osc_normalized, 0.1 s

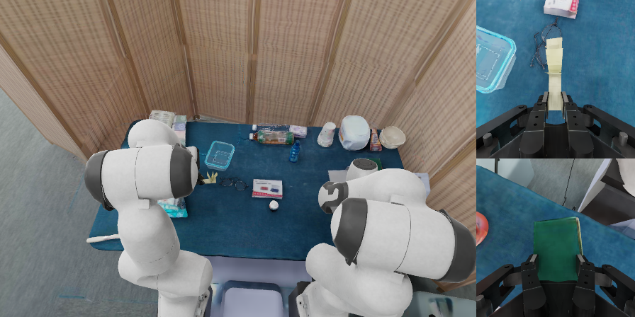R 258 -354 103, -23 -11 -97, -43 90 0, 47. L 430 244 99, 7 -43 -90, -99 -16 1, 17. Camera -187 40 1156, 57 4 -82, 7 -100 0

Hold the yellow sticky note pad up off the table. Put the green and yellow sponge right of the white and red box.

[0.000, 0.000, 0.000, 0.000, 0.000, 0.000, -0.12, 0.000, -0.001, 0.003, 0.000, 0.000, 0.000, 1.00]
